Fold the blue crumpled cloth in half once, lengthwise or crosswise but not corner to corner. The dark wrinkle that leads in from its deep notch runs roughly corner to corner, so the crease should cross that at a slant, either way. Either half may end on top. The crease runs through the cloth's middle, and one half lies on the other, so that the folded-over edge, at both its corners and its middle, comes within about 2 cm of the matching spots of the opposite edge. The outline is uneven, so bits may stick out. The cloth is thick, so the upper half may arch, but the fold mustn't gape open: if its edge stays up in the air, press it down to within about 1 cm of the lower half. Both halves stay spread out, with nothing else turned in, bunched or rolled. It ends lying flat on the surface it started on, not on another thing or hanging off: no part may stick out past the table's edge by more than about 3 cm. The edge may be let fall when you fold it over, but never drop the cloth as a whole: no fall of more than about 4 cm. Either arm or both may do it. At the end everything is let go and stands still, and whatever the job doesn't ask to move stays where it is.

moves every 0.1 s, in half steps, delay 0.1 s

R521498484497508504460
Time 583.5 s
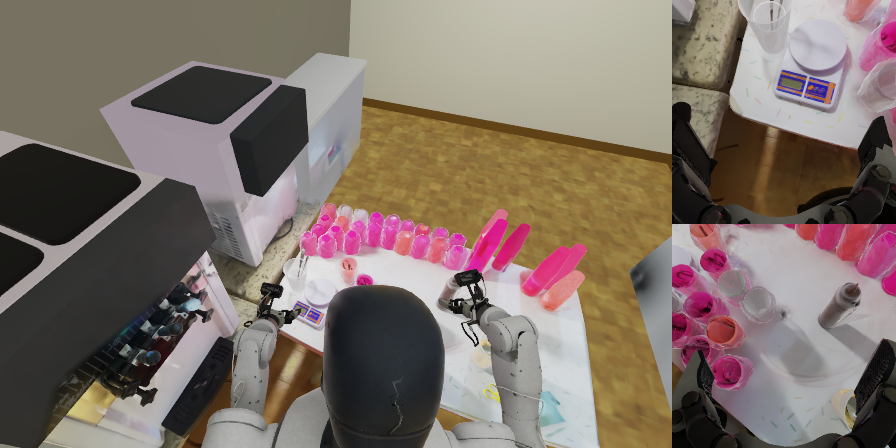C547 R600730383479559578596500526121e618741272 L455755386514559579598501482121e442751264

R541498465493516505460
R566498445488526508460e528478448
R580498434486532511460e535472437
R591502428484534507460
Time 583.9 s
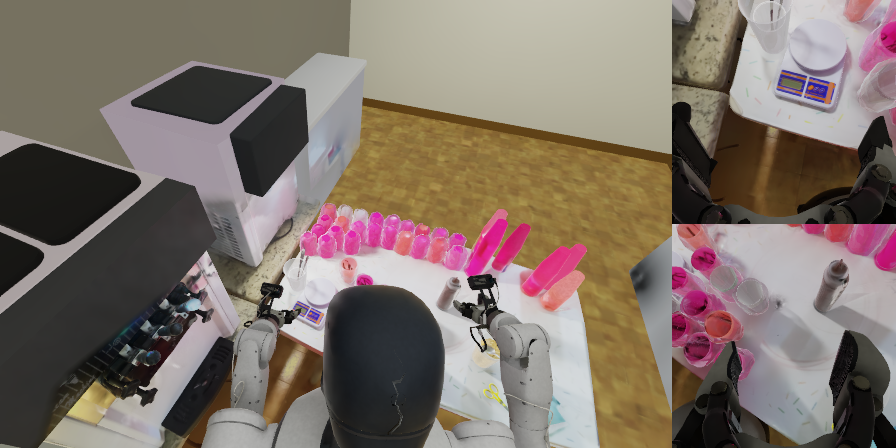C547 R609730375486562577599507513071e620740267 L455755386514559579598501482121e442751264

R589502430484534509466
R585504431486536511482e514478448
R584504433488536510493e525462434
R585512429484534507500
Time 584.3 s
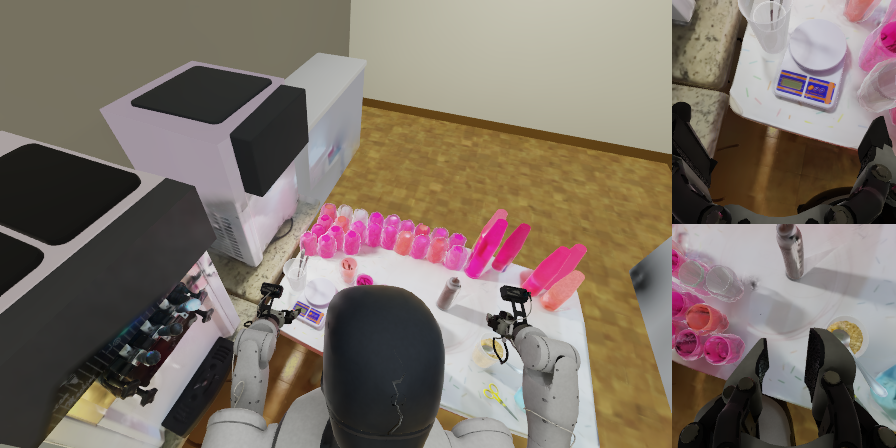C547 R627730361499569572598515487030e623736257 L455755386514559579598501482121e442751264

R583514430484534509500
R580520434484534511500e520454441
R580524434482534511500e518450440
R580530434482534509500
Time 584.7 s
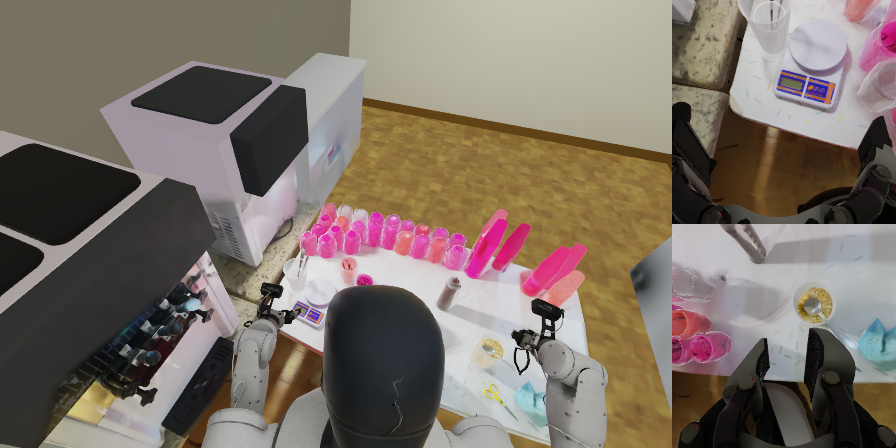C547 R642733348510576564590520462030e626729245 L455755386514559579598501482121e442751264

R576534435484534509500
R571542440484536511500e503468462
R569548440483536513500e505466464
R566558442484532511500
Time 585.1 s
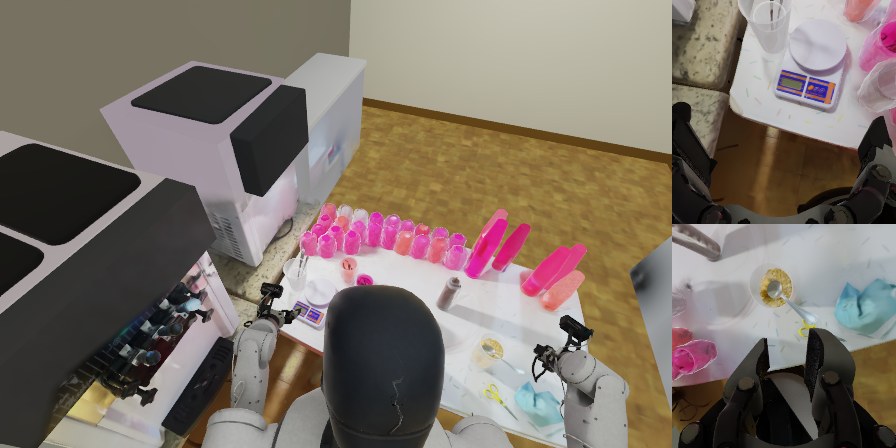C547 R657739336518584551576521439030e627723238 L455755386514559579598501482121e442751264

R566564444484532509500
R562578445486530509500
R559590448488526510500e497478475
R553600449488524510500e501474476
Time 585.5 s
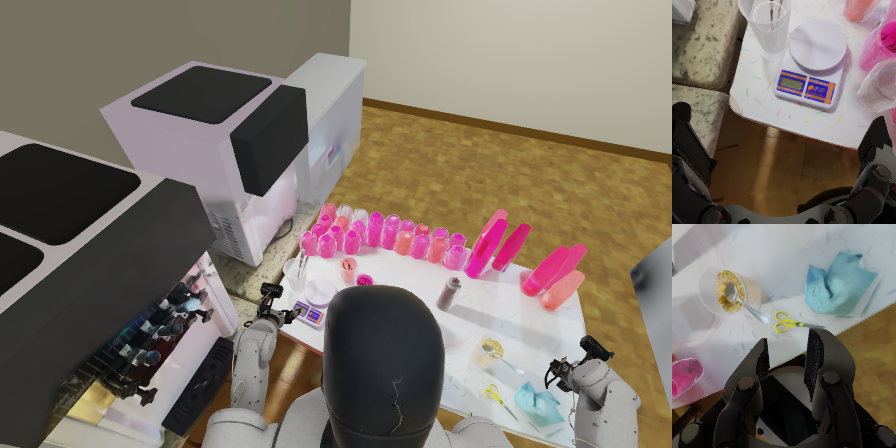C547 R670752326522589540560520423030e627721234 L455755386514559579598501482121e442751264

R551604447486524509500
R546606454488524510500
R543606459488522510500
R538608463490522508500e503510515
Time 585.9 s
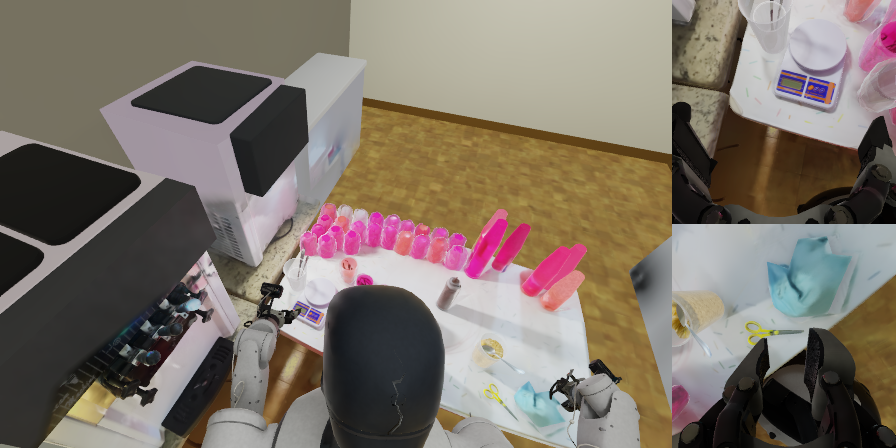C547 R681772317522593528545516412030e627719232 L455755386514559579598501482121e442751264

R537606466490522508500e504514521
R533608466490520508500
R534608472491520506500
R527594477493518507500
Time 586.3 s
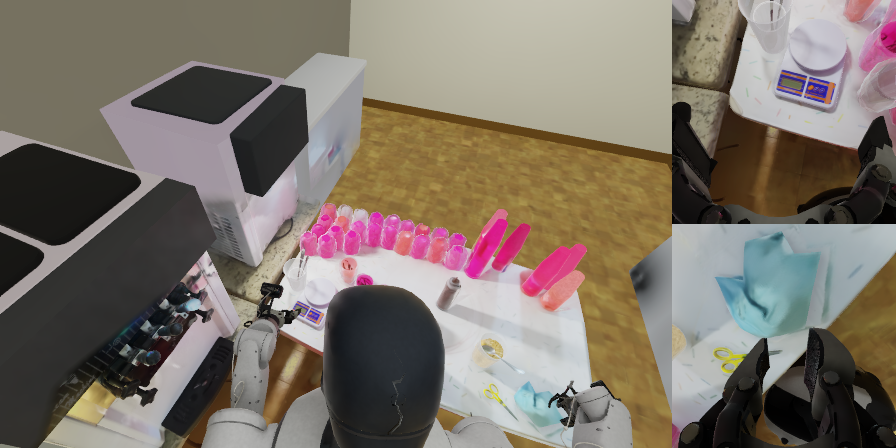C547 R688794310521596519531512406030e627722237 L455755386514559579598501482121e442751264

R521576484495514507500
R516550491497510504500
R511536494498506502500
R506522499
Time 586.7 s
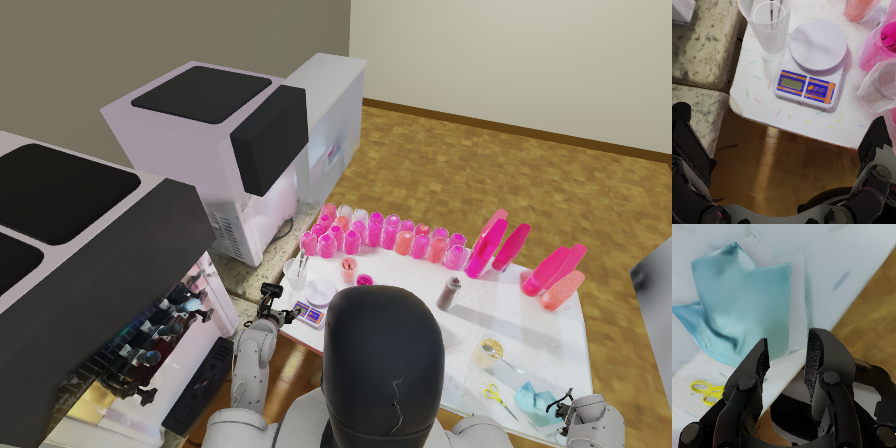C547 R692808306520597513522509403030e627726243 L455755386514559579598501482121e442751264

R504514499500502502500
R504506501
hold
hold
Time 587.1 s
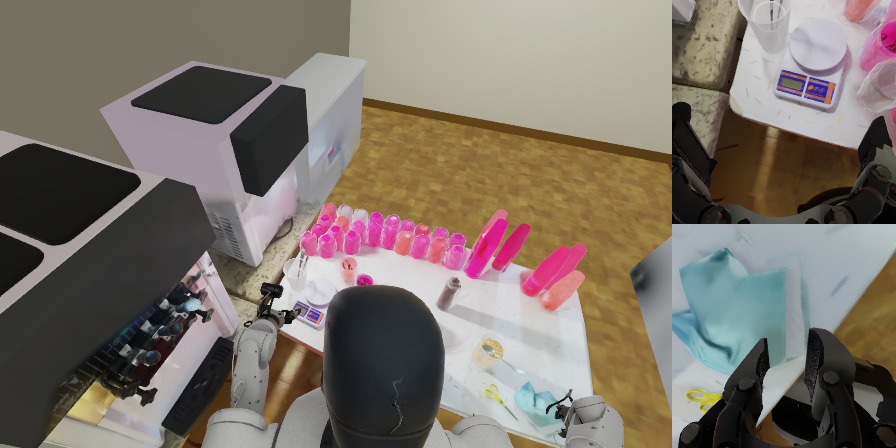C547 R693810305519597513520509402030e628727245 L455755386514559579598501482121e442751264

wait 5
R500504502
R501508504
R503510505
R503510505500502500500
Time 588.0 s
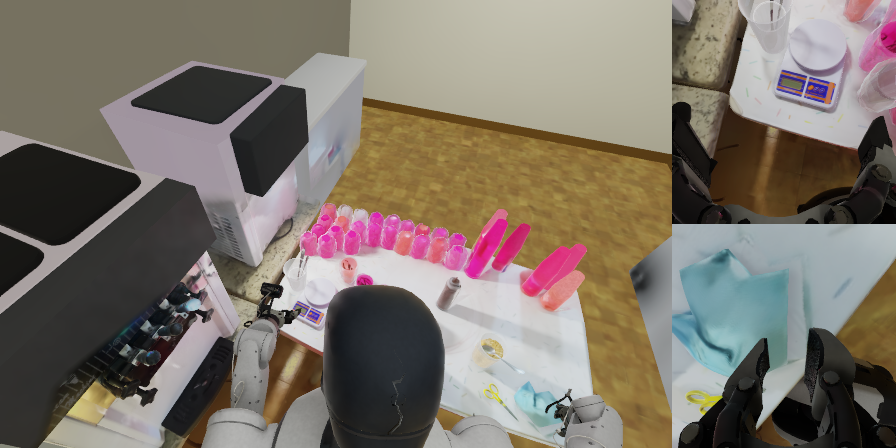C547 R693811306519597513520509403030e628727245 L455755386514559579598501482121e442751264

R503512505
R502512502
R502510502
R504512503
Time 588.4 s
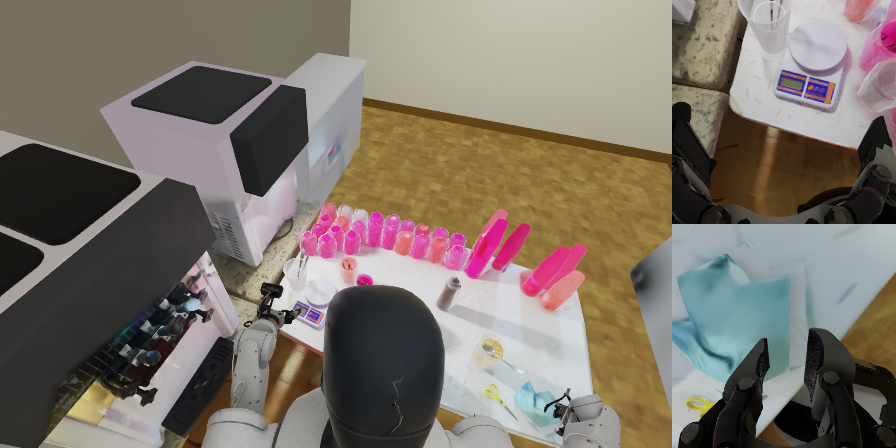C547 R694813307519597513520509402030e628728247 L455755386514559579598501482121e442751264

R504512503
R502512502
R500512500498502500500
R500510500
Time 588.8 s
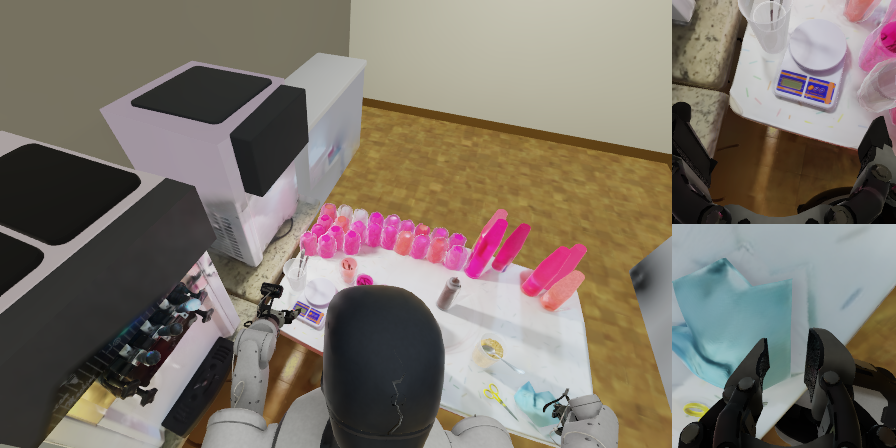C547 R694816307519597513519509402030e628729249 L455755386514559579598501482121e442751264

R500512500
R500514500
R500512500
R498512498
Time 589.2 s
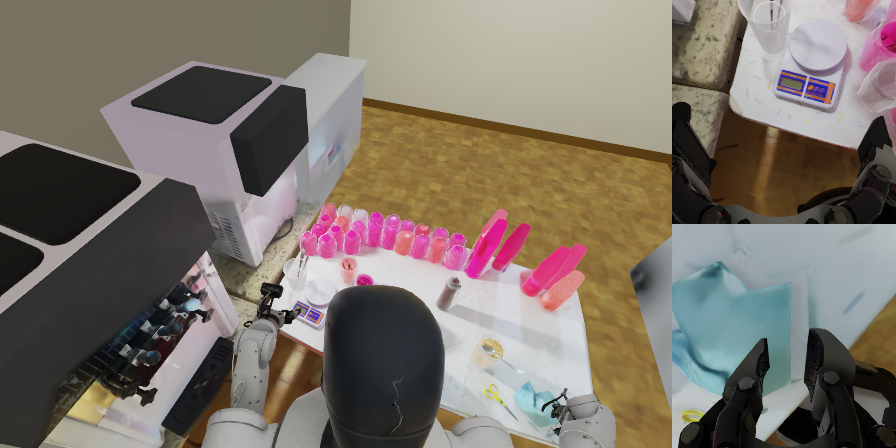C547 R695818308519597512519508402030e628730251 L455755386514559579598501482121e442751264

R498514498
R496514497
R496516497
R496516497
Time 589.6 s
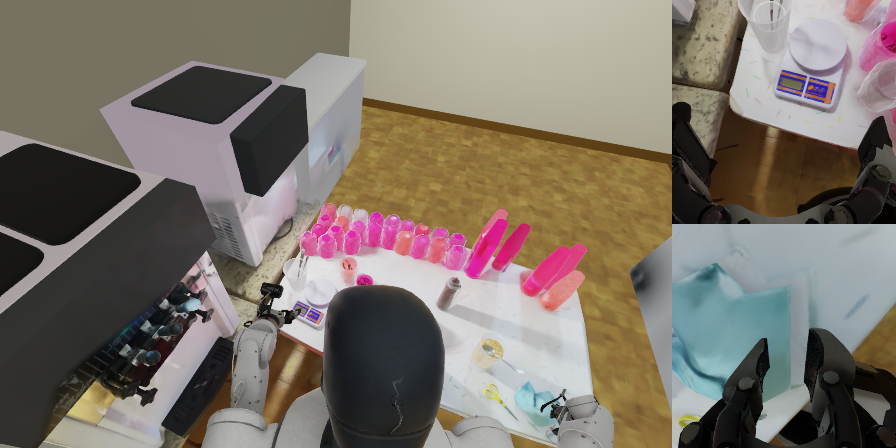C547 R695820308520597512519508402030e627730252 L455755386514559579598501482121e442751264

R500500500
R500500500
hold
hold
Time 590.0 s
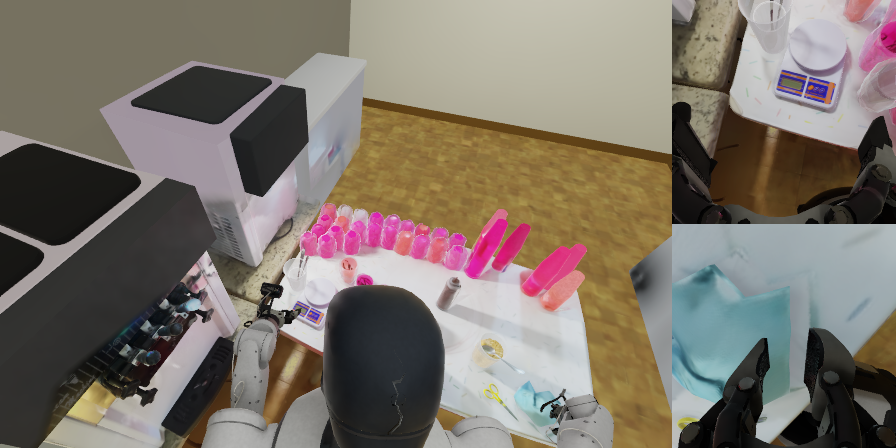C547 R695820308519597512519508402030e628730252 L455755386514559579598501482121e442751264

R500502498500500498470
R500502498500500498470
R496502497500500500481
R498502498500500500491
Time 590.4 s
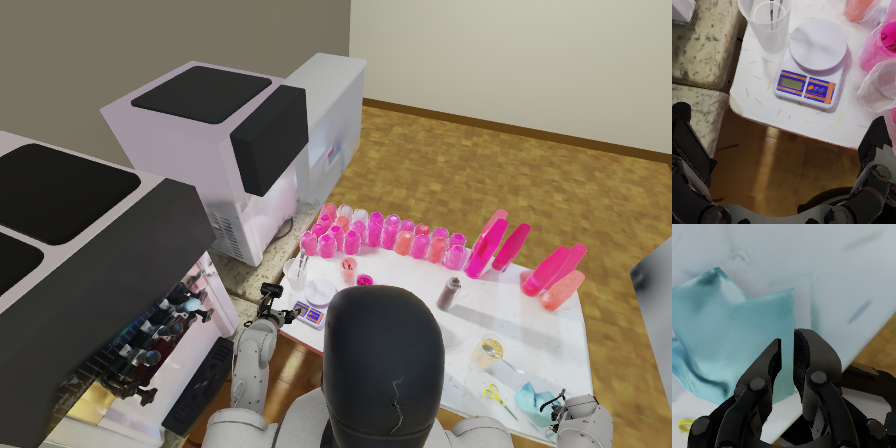C547 R695820308520597512519508402009e627731252 L455755386514559579598501482121e442751264

R498500498500500500491
R500500498500500500491
hold
hold
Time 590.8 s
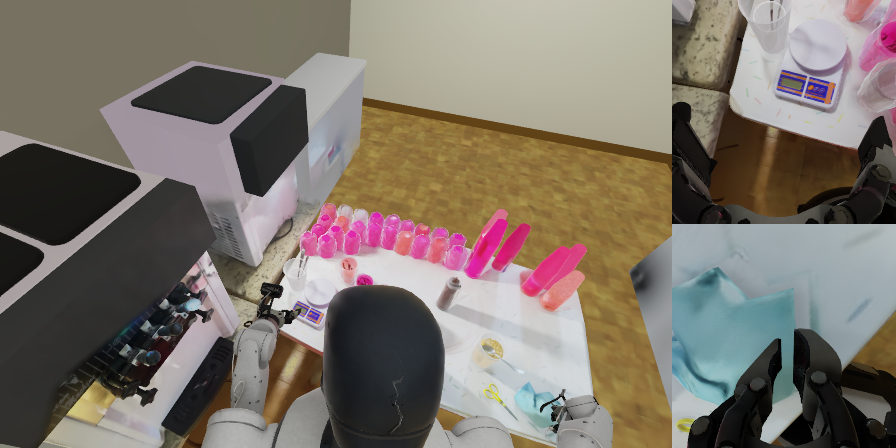C547 R695820308520597512519508402009e627731252 L455755386514559579598501482121e442751264

hold
hold
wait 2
R500486502
R497470504
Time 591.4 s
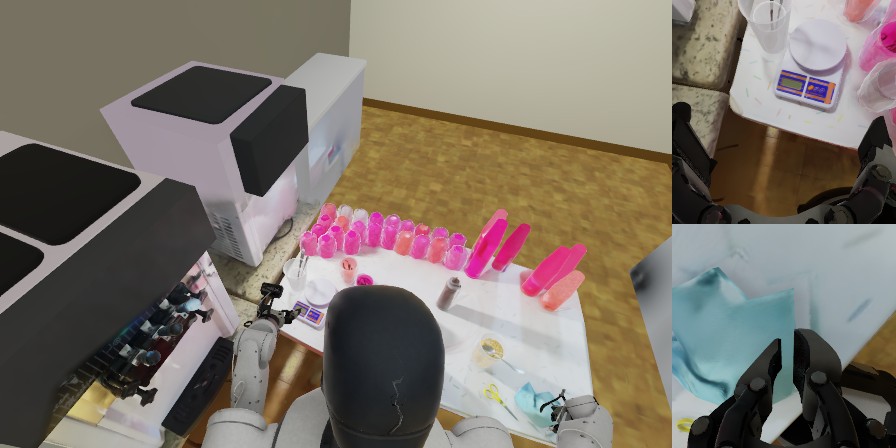C547 R695820308520597512519508402009e627730252 L455755386514559579598501482121e442751264

R498450508
R498438510
R500434512
R498436510
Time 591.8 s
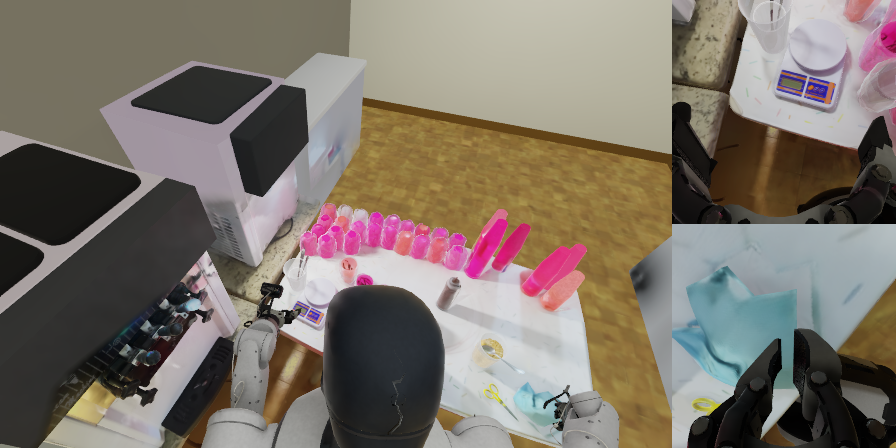C547 R694811309519597512518508402009e628728248 L455755386514559579598501482121e442751264

R498436512
R495434513
R492436521
R491440527
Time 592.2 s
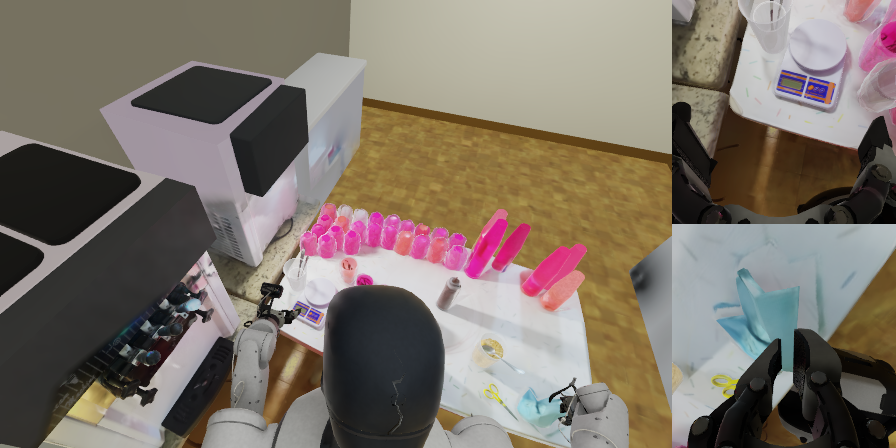C547 R693799311519597512518508402009e630724245 L455755386514559579598501482121e442751264

R485446534
R482450539
R489470526
R498488512
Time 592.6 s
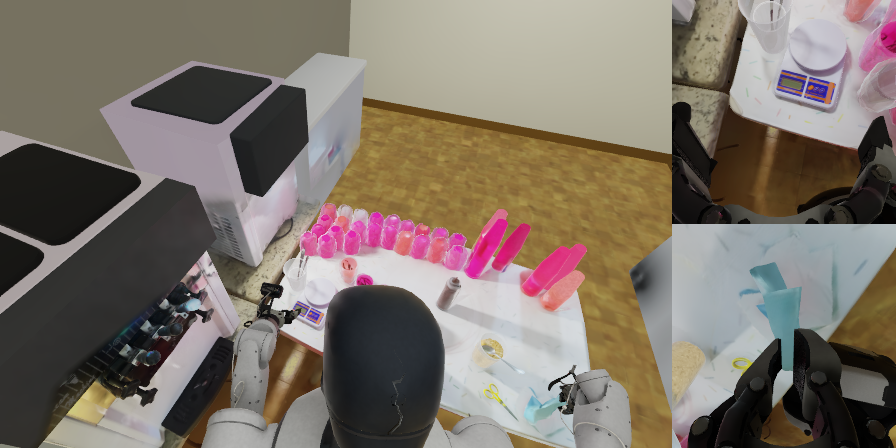C547 R690789316519597512519509402009e633720245 L455755386514559579598501482121e442751264

hold
hold
hold
R505500493500498500491
R513504484500496500491
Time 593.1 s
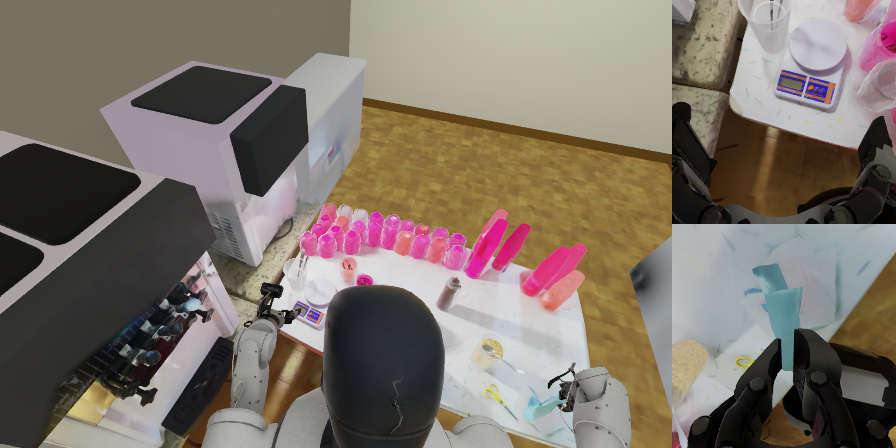C547 R690789317520597512519509402009e633720245 L455755386514559579598501482121e442751264

R522510472500492500491
R525516466500492500491
R525522464500492500491
R523528466500492500491
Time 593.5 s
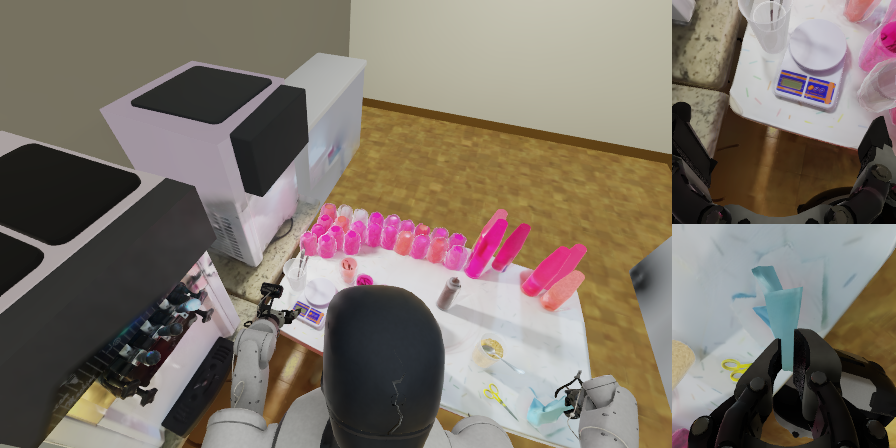C547 R694791312519597514525509404009e632720244 L455755386514559579598501482121e442751264

R521532467500494500491
R520534471500494502491
R517536475500492502491
R518538479500492500491
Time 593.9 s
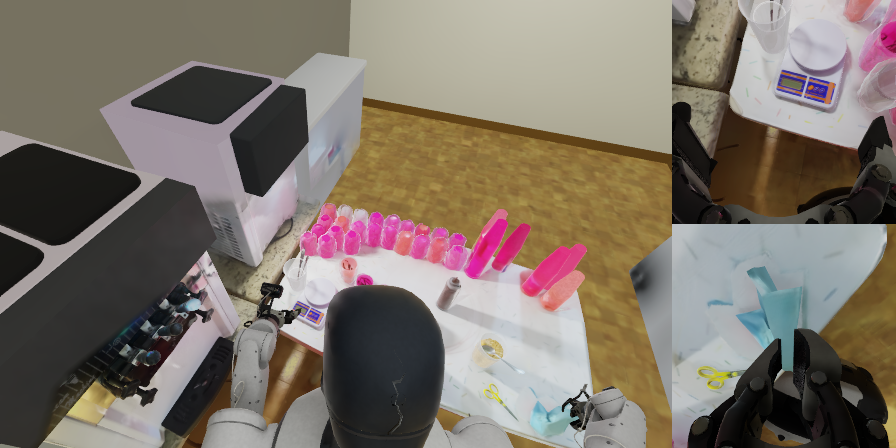C547 R698797306518597515531508405009e632720243 L455755386514559579598501482121e442751264

R518538483500492500491
R516540483500492500491
R515538487500492500491
R515540487500492502491
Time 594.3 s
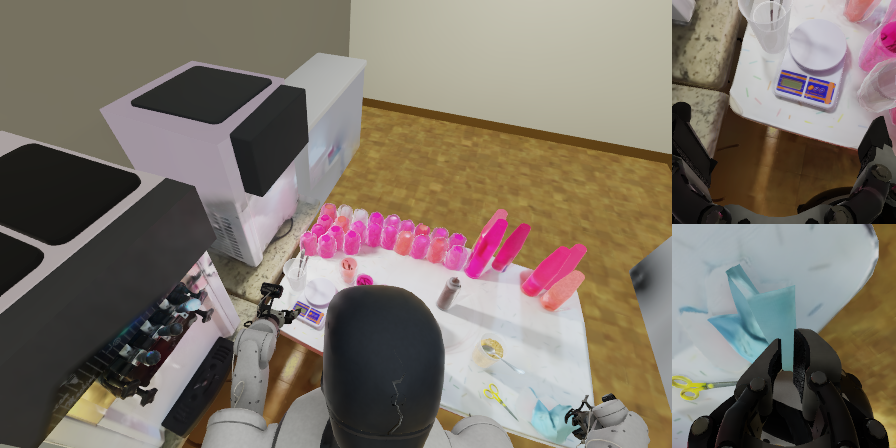C547 R701805302518597515537508408009e632721245 L455755386514559579598501482121e442751264

R509524496
R507520497502498500491
R506522501502496498491
R505528495500496500491
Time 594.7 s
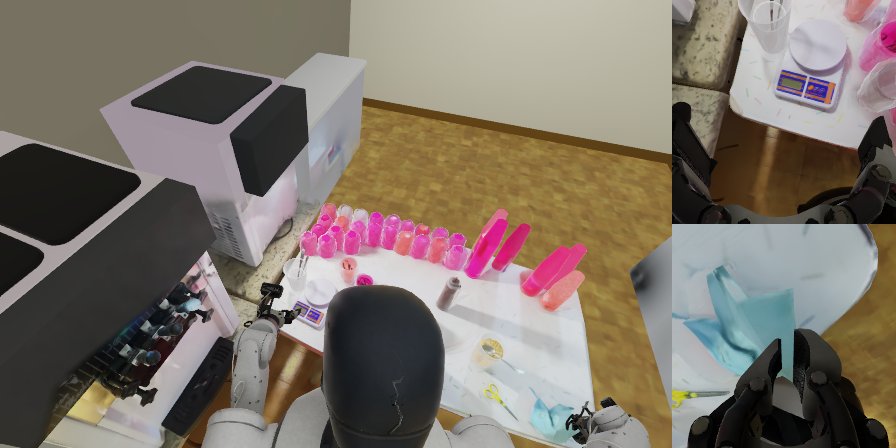C547 R704810300517597516541508409009e632722248 L455755386514559579598501482121e442751264

R502516498
R504512501
R503512505
R502514502500498500491
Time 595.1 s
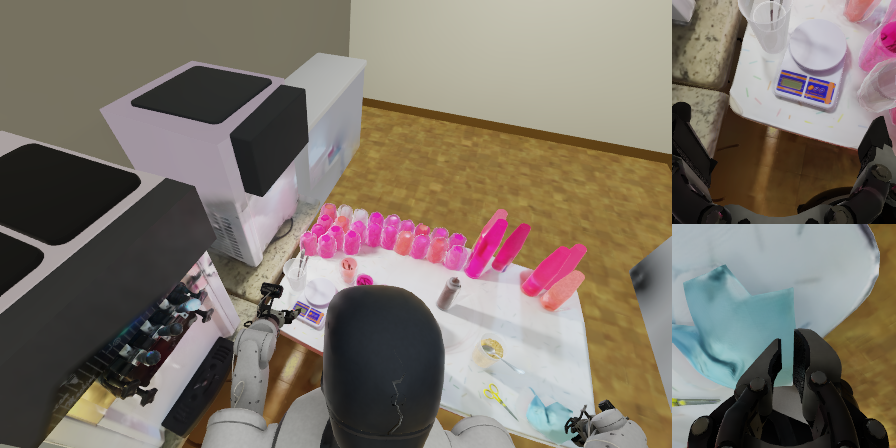C547 R704814299516597516542508410009e632723250 L455755386514559579598501482121e442751264

R502512502
R504512503
R504510503502498500491
R502510502
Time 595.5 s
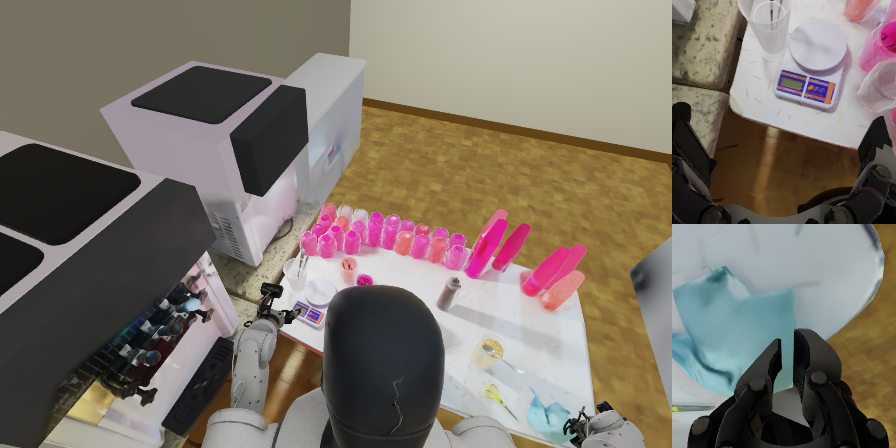C547 R704817299516597516543508410009e632724252 L455755386514559579598501482121e442751264

R502504502
R501500504
R501500504
hold
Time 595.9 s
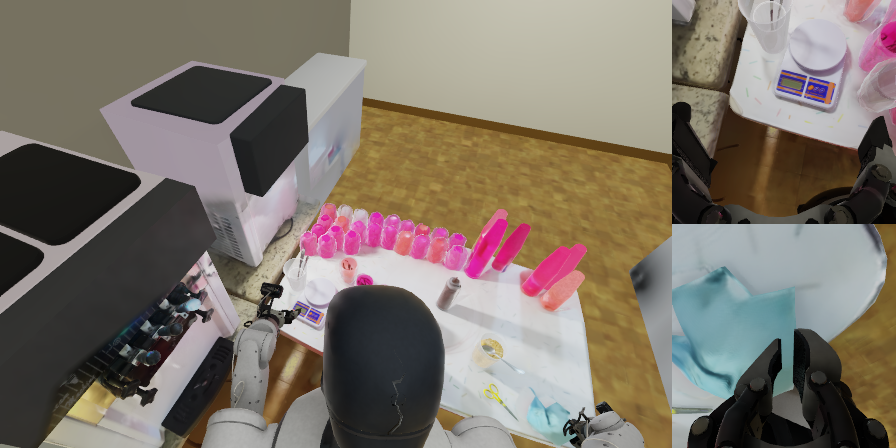C547 R705818299516597517543509410009e632724253 L455755386514559579598501482121e442751264

hold
R501498504
hold
hold
hold
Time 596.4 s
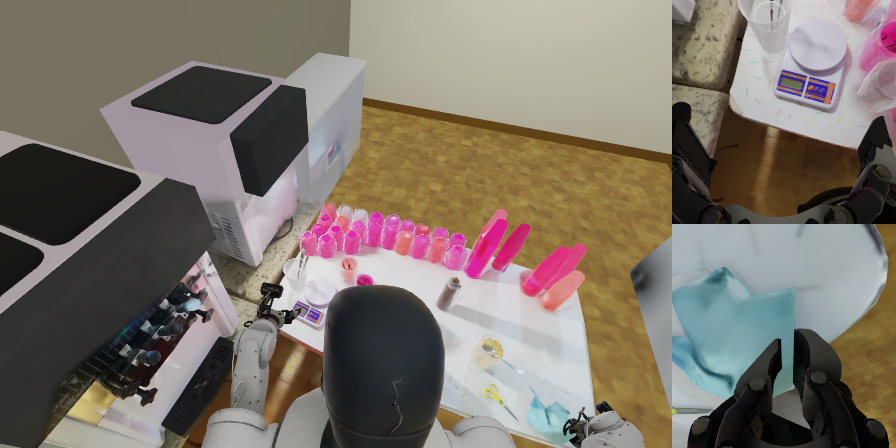C547 R705818299516597517543509410009e632724253 L455755386514559579598501482121e442751264

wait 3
R500498500500500500522
R500496500500500500522
R498494500500500500518
R498494498
hold
